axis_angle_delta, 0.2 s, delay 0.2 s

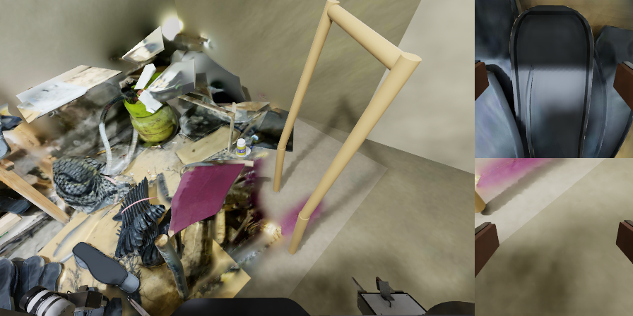R 319 -411 226, 73 -1 -68, -1 -100 0, 74. L 282 537 76, 9 1 -100, 12 -99 0, 74. Base. Camera 137 -1 1043, 66 0 -75, -1 -100 -1

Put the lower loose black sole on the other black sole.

right position: 0.0 0.0 0.0; rotation: -0.25 -0.69 0.68 0.1
left position: 0.0 0.1 -2.8; rotation: 0.87 0.05 -0.48 0.4
base: 0.0 0.0 0.0
